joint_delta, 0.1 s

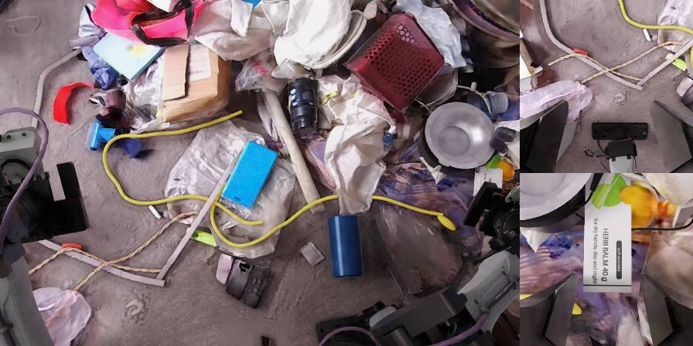R joints -70 80 46 -14 -37 -32, 198 -515 102, 75 -29 -59, -38 -93 -2, 68. L joints 11 85 110 -87 5 10, 274 274 299, 46 0 -89, 0 -100 -1, 87. Camera 60 -18 1040, 29 -5 -96, -18 -98 0

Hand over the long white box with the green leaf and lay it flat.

R514519490545509520499
